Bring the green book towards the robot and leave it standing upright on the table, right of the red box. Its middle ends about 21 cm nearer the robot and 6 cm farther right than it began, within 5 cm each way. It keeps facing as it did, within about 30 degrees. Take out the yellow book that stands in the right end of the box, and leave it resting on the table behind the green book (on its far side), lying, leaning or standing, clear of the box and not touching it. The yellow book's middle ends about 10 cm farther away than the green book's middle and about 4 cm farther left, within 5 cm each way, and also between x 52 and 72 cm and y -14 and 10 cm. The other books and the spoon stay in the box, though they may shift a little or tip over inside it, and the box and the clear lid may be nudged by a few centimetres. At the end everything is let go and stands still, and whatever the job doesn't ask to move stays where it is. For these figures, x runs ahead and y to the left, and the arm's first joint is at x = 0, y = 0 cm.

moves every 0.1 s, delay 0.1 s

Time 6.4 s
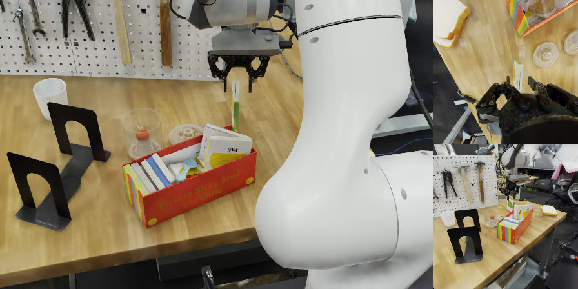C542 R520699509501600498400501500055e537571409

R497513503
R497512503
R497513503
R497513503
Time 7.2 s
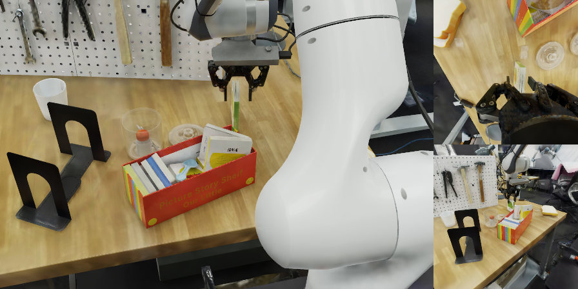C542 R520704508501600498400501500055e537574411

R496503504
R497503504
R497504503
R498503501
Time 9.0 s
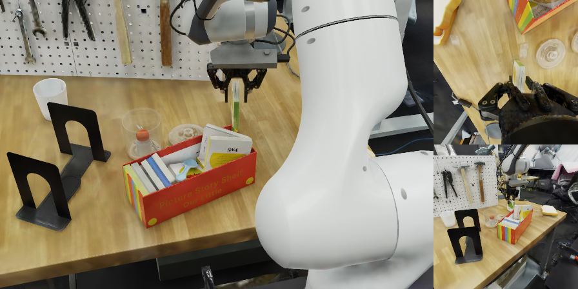C542 R519705509500600500400500500037e536575411

R501498499499500500468
R501499499499500500478
R501499499499500500487
R501500499499500500487
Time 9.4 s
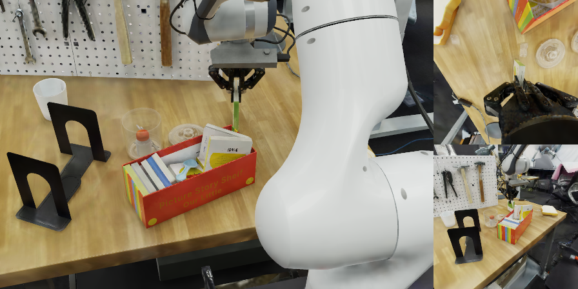C542 R519705509500600500400500500013e536574411

R501500499499500500487
R500499499
hold
hold
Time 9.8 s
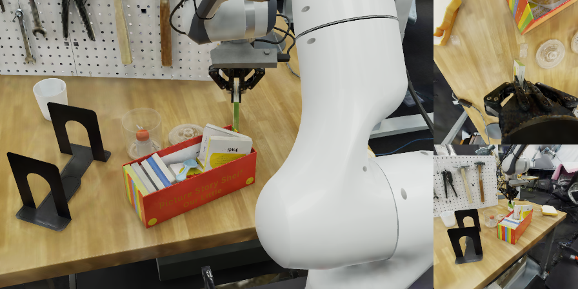C542 R519705509500600500400500500013e536574411

hold
R500493501
R500487501
R500482501
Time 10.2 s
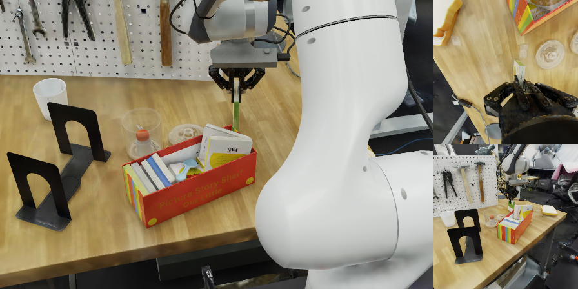C542 R519704509500600499400500500013e537574410

R500479501
R500484500
R501491499
R501497499
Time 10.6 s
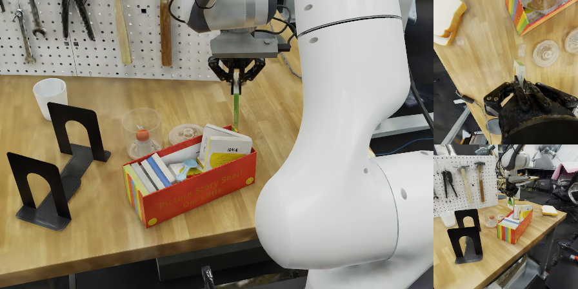C542 R519698510500600500400500500013e537572409

R501501498
R501502498
R501502498
R501502499
hold
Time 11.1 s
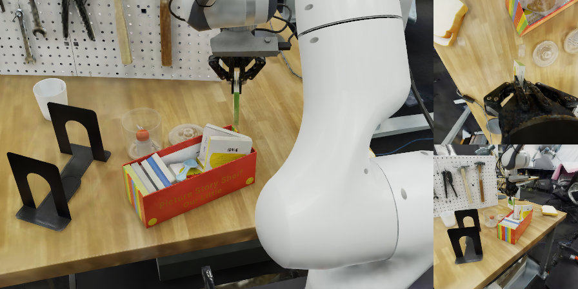C542 R519699509500600499400500500013e537571409

hold
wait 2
R506500493
R513500484
R521500474
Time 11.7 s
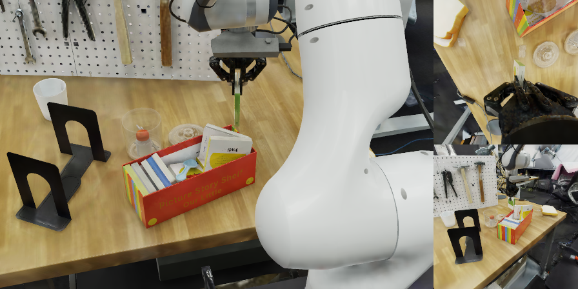C542 R521699508501600499400501501013e537570408

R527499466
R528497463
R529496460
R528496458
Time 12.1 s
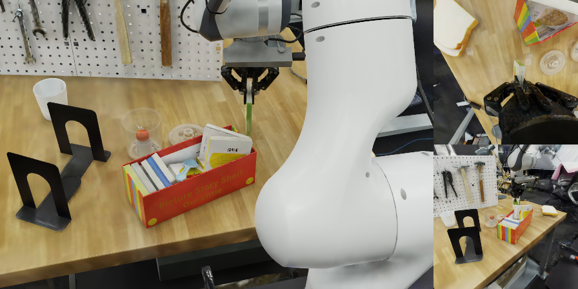C542 R529700498501600498400501501013e540564404

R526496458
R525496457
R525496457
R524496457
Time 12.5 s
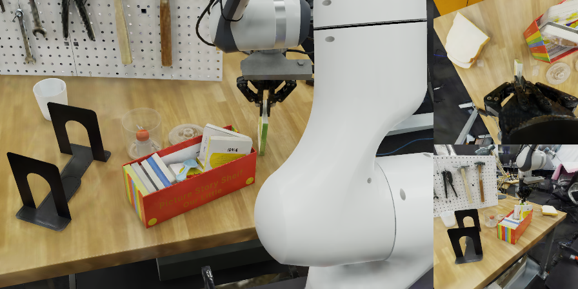C542 R536700488501600498400501501012e543558399

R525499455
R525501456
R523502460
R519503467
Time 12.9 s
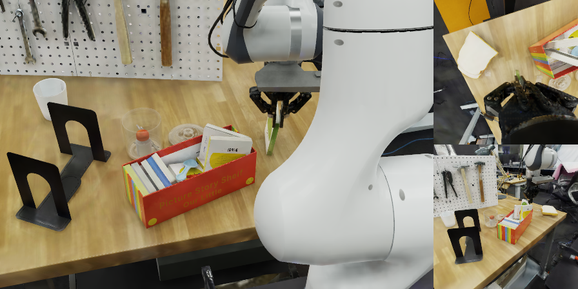C542 R542698476500600499400500501012e545552393

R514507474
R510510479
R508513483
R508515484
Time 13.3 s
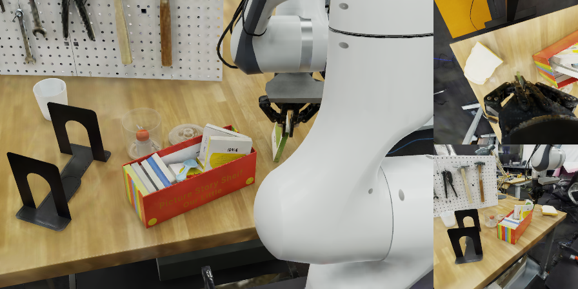C542 R546699470500600500400500502012e547549389

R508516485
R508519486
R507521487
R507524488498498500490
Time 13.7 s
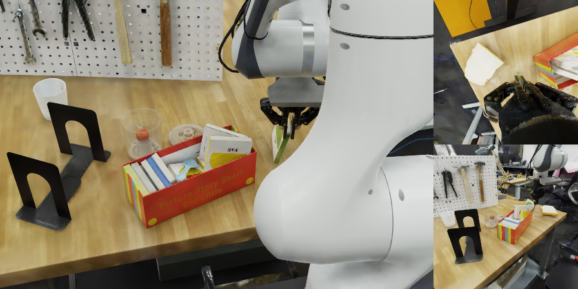C542 R546699469500600502400500501012e547549388

R507526488497498500490
R506526488497498500490
R506526489497498500490
R506526489497498500490
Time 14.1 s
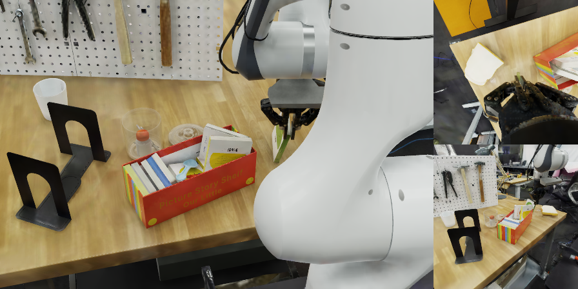C542 R547699468500600503400500501012e547549388

R506526489497498500490
R506526489497498500490
R506526489497499500490
R506526489496499500490
R506526489496499500490
R506526489496498500490
R506526489496498500490
R506526489496498500490
R506526489496499500490
R505526489496499500490
R500500500500500500490
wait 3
R498500500499500498490
R497500501499500496490
R494500502497501493490
R492499504495501490490
R490499506493501489490
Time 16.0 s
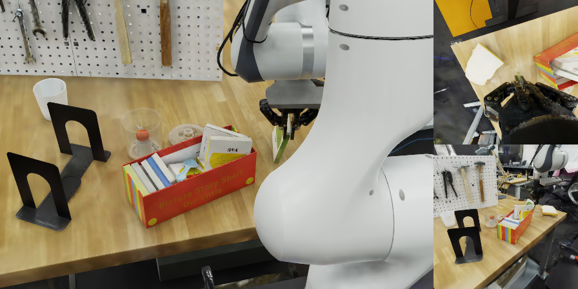C542 R546699468504600502400504502012e545549388

R490499509493501488490
R493500512495500489490
R496502515495500489490
R497504516494500490490
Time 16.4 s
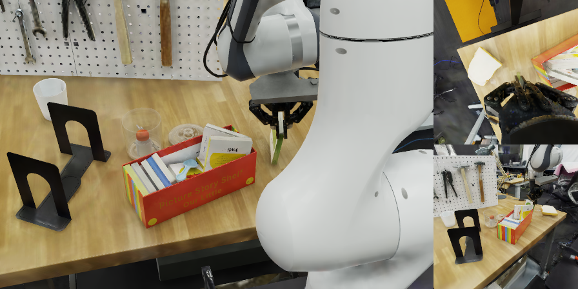C542 R542697467511599496401511502012e542549388

R499505516495500491490
R499505517495500492490
R500505516495500493490
R501504514497499494490
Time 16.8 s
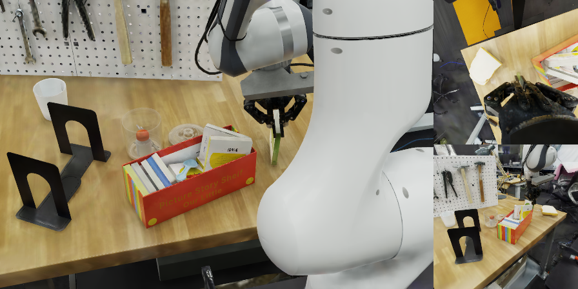C542 R541698468517598491401517502012e539551390

R502503513498499495490
R503503511499499496490
R503503510499500496490
R502502510499500496490
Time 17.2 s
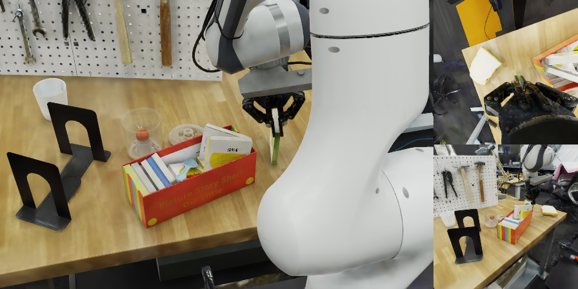C542 R541698469518598489402518501012e538552391

R501502509500500497490
R500502507
R500502504
hold
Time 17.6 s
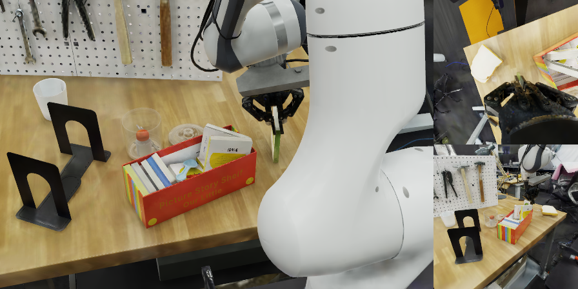C542 R541698472521597489402521501012e537553392

hold
hold
hold
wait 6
R501501499500500500539
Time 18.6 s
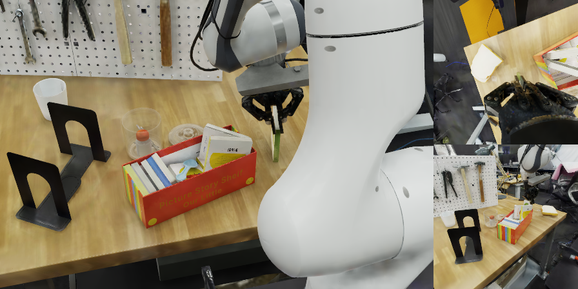C542 R541698472521597489402521501012e537553393

R501501499500500500539
R501501499500500500538
R499500499500499500528
R497498501500499500519
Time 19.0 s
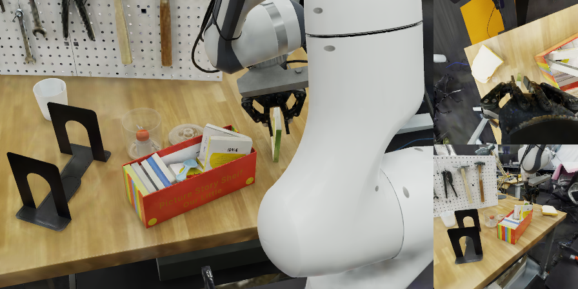C542 R542699471521597488402522502041e537554393

R497497501501499501510
R497497501
R497497501
R497497500
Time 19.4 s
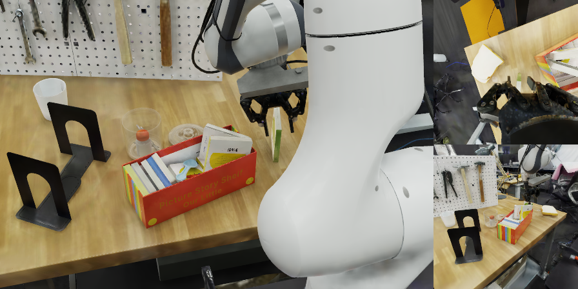C542 R542699472521597489402522501050e537554393

R497497499
R498497499
R499498499
R500499498
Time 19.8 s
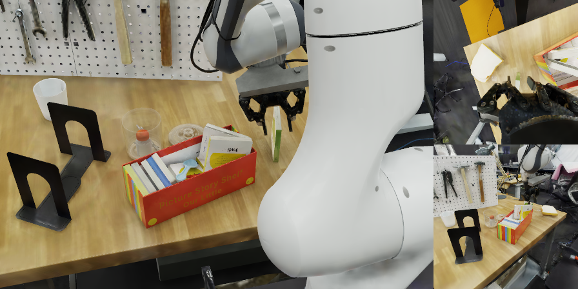C542 R541699472521597489402521501050e537554393

R501501506501500504500
R501503514503499508500
R501507520505499512500
R502510521506499514500
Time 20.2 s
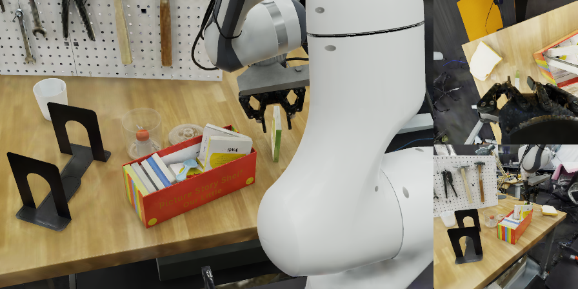C542 R541698475517598493401517501050e539554393

R503513519505499513500
R502515515504499511500
R500516512503499509500
R498516510502499506500
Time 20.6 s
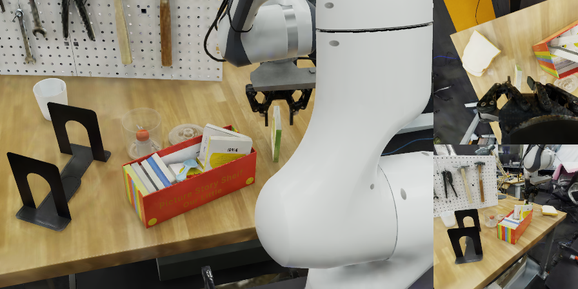C542 R542700480506600498400506500050e543554395

R497516509501499505500
R497516509501500504500
R498516510501500504500
R499515511500500504500
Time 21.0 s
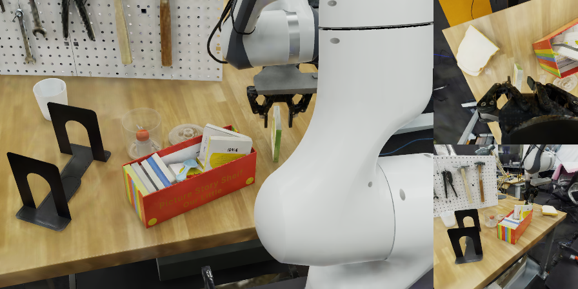C542 R542702481503600500400503500050e544556397

R500512510500500503500
R500510510
R499509509
R498508508
